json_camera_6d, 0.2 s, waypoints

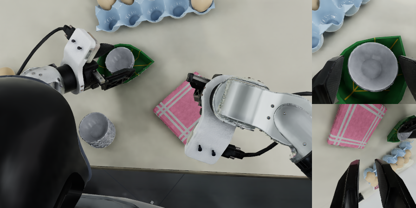R 78 -15 679, -16 -7 98, -92 -35 -18, 19. L -68 -84 834, 77 -36 53, 61 66 -45, 67. Camera 727, -24 -38 -89
{"right": {"position": [0.078, -0.015, 0.679], "rotation": [-0.354, 0.935, 0.011, -0.921, -0.346, -0.178], "gripper": 0.019}, "left": {"position": [-0.068, -0.084, 0.834], "rotation": [0.186, -0.664, -0.725, 0.609, 0.657, -0.445], "gripper": 0.067}}

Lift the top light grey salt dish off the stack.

{"right": {"position": [0.078, -0.015, 0.679], "rotation": [-0.353, 0.936, 0.011, -0.921, -0.345, -0.179], "gripper": 0.020}, "left": {"position": [-0.075, -0.089, 0.811], "rotation": [0.181, -0.663, -0.726, 0.601, 0.659, -0.452], "gripper": 0.068}}
